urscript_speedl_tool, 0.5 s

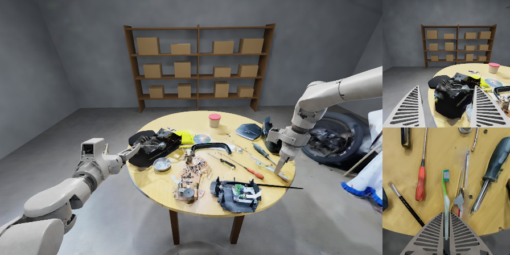R 406 557 528, -5 100 5, 71 0 71, 10. L -286 387 509, 1 24 97, 100 0 -1, 118. Base. Camera 590, -1 51 86, 100 1 0

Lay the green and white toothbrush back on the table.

speedl(in_tool([-0.002, -0.001, 0.019, 0.00, 0.00, 0.00]), a=5) # right
rq_move(245) # right
speedl(in_tool([0.000, 0.000, 0.000, 0.00, 0.00, 0.00]), a=5) # left
rq_move(4) # left
set_base([0.000, 0.000, 0.000])
